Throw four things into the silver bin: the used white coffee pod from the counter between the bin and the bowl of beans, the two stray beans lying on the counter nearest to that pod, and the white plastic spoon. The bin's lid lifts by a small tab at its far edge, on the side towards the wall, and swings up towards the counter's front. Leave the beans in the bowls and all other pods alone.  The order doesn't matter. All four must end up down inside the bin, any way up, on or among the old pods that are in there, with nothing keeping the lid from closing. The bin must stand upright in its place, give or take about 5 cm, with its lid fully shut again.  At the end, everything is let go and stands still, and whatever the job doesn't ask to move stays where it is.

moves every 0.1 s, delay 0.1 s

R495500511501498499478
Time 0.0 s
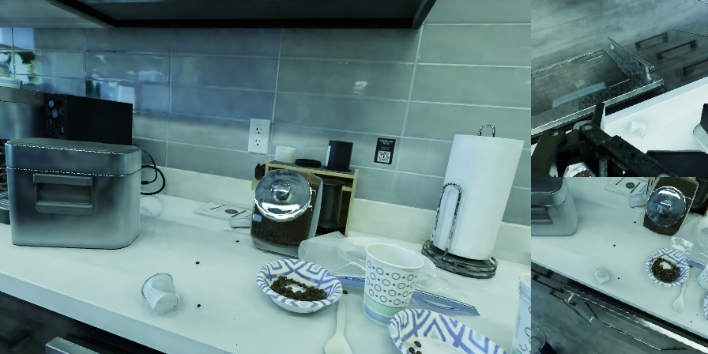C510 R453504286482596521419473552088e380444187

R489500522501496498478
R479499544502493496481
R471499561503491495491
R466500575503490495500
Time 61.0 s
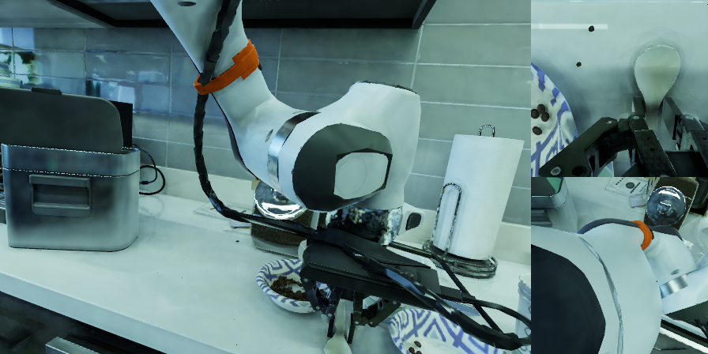C510 R534576343505599515405500530022e449452273

R499501499500500501479
R499501499500500501485
R499501499500500501485
R499501499500500501485
R501491495
R503481490
R502457488500498500490
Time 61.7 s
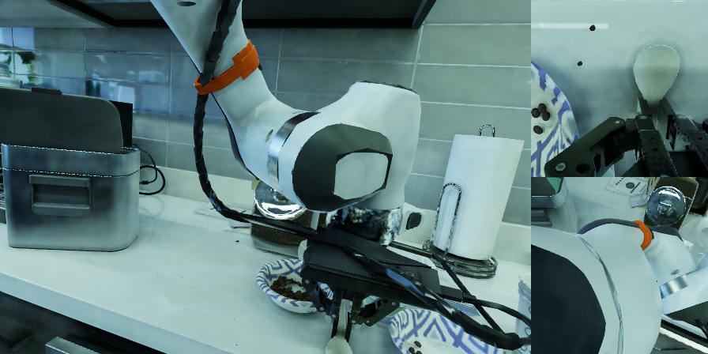C510 R534576343505599515405500530015e448451272

R499434487500495500490
R489414492500490500490
R479404497500486499490
R462413510499480498490
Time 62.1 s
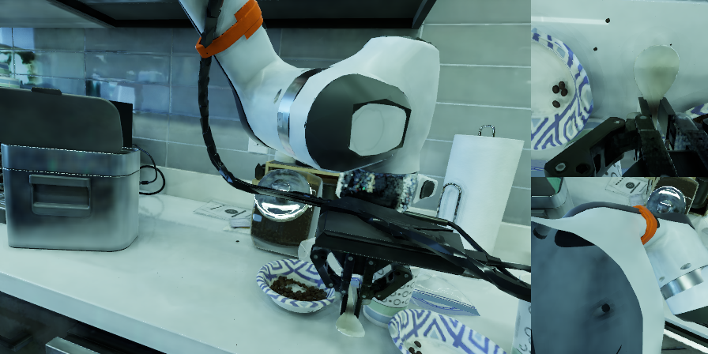C510 R534558342505598517403501523015e444446268

R446428522499475497490
R433448533499472497490
R427463539499471496490
R427470540498470496490
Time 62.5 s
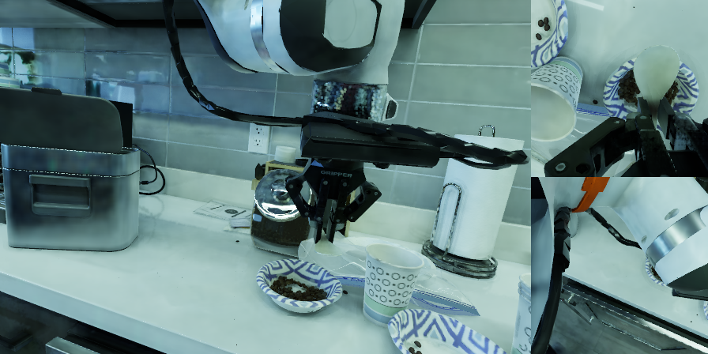C510 R518540354503598520400504496015e435438263

R429471539498470496490
R431469538498470496490
R433467538499470495490
R435465539499470495490
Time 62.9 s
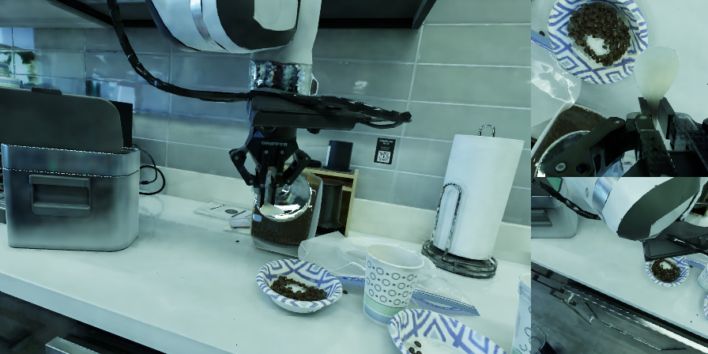C510 R496534369500598521406507466015e428436263

R436464541499470495490
R438464542499470495490
R439465544499471495490
R440466545499471494490
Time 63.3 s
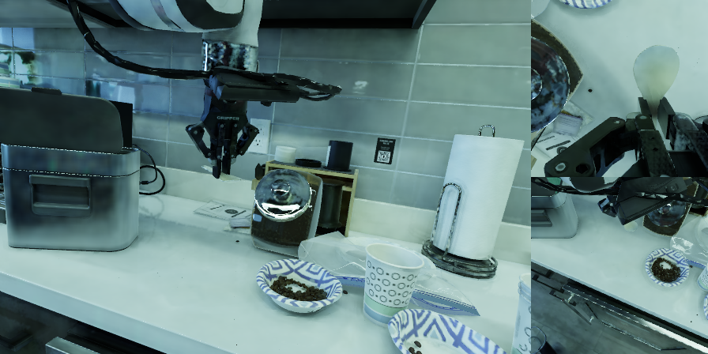C510 R474525383496597522422511439015e424435265

R441467548499471494490
R440469548498470494490
R439472548498470494490
R436477541496471493490
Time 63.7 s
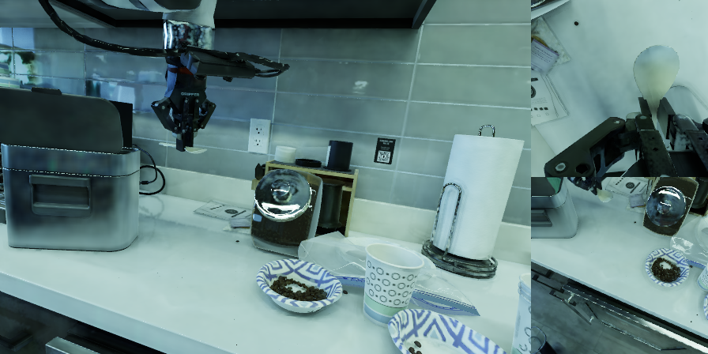C510 R453516396494598522445515418015e421437269

R432481535495472491490
R427485524494473489490
R424488515493474487490
R423490507492475486490
